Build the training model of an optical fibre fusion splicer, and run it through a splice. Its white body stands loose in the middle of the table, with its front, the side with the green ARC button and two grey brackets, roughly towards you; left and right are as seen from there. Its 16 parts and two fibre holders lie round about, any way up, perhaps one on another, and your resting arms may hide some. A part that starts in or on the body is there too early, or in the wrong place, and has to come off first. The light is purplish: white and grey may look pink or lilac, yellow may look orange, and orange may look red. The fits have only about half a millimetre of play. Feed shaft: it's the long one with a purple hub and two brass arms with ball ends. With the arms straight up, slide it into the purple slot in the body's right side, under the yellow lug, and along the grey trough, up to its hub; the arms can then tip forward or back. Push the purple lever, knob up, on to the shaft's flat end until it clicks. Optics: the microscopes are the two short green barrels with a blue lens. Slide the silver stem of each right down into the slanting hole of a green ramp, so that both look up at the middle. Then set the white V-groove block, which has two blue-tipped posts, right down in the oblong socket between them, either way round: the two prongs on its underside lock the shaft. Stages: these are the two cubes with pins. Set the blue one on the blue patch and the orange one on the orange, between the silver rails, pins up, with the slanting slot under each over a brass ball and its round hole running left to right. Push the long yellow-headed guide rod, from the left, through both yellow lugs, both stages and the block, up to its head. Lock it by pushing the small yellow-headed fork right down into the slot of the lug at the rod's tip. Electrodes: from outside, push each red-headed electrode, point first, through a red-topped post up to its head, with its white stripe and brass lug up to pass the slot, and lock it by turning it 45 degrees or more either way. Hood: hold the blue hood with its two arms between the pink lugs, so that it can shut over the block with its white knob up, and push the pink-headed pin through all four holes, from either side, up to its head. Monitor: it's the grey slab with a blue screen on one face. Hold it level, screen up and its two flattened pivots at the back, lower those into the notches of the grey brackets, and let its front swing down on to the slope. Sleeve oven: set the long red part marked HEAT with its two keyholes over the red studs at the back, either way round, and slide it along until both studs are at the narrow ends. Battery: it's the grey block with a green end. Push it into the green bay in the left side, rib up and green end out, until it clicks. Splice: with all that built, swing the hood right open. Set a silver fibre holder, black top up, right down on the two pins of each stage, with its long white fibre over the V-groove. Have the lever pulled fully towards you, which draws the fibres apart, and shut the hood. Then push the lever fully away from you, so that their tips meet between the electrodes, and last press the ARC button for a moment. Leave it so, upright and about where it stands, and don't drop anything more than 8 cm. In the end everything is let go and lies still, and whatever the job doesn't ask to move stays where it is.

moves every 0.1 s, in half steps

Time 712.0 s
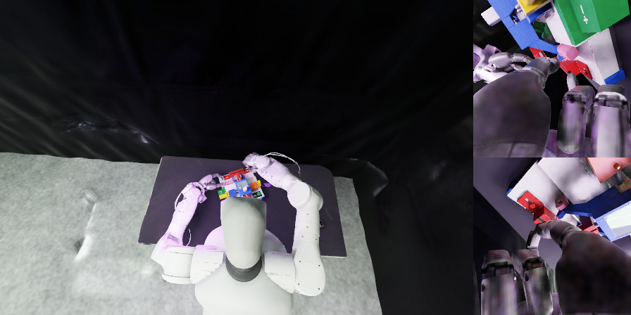C559 R526803417494599510538511408000e576716333 L485813398588547508475532591021e425781291

R500516506
R498516506503498499500
R500516506
R501514504501498496500
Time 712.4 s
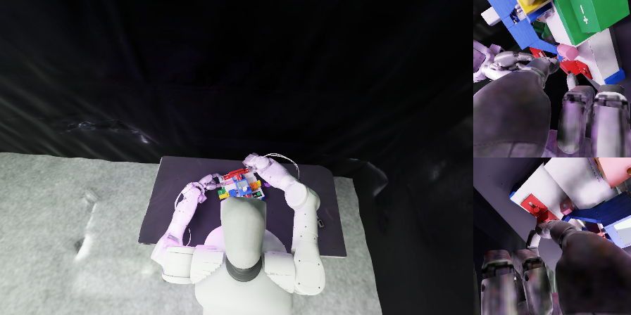C559 R526806419494599511538512408000e575719333 L485813398588547508475532591021e425781291

R499512504
R499510504
R499510502e503518499
R499510502501500498500e504516499
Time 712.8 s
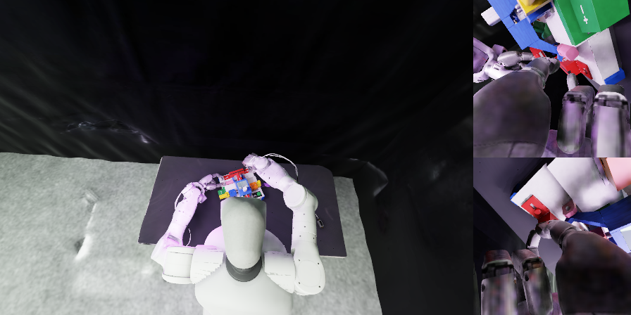C559 R526809419496599511540512409000e573722333 L485813398588547508475532591021e425781291

R501510503
R501506503503500499500
R499508502
R501508504
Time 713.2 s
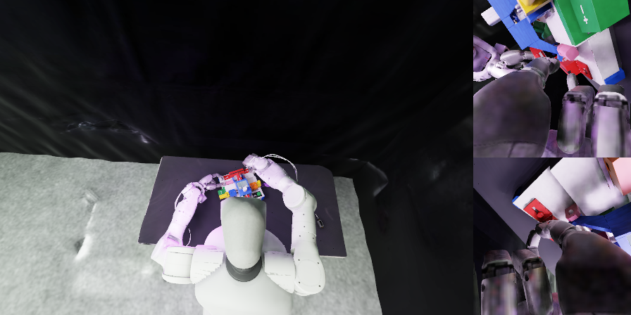C559 R526810420497599512539512409000e573724333 L485813398588547508475532591021e425781291

R499506502501498498500
R499506502
R499508502
R497508501
